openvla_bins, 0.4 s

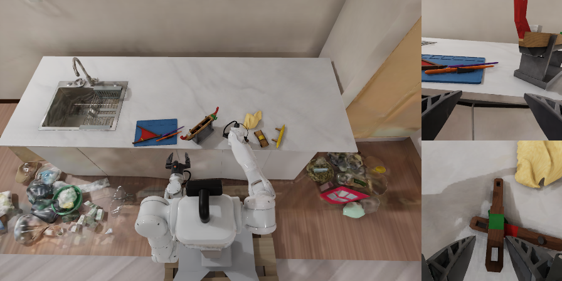R 152 -26 1510, 7 -2 100, 99 16 -7, 36. L -196 87 1460, 0 -77 63, 100 -4 -4, 76. Camera 1351, -2 -48 -88

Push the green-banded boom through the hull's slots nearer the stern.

130 128 133 127 130 128 0 128 128 128 128 128 128 255
